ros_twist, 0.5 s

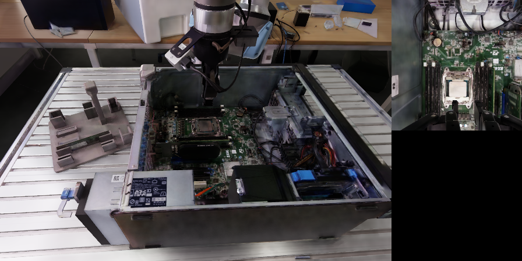R 327 -27 124, -1 1 -100, 100 0 -1, 26. Camera 766 -94 464, -69 6 -72, 6 100 3

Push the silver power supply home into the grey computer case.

twist: {linear: {x: 0.056, y: -0.088, z: 0.131}, angular: {x: 0.00, y: -0.02, z: 0.00}}
gripper: {position: 0.000}
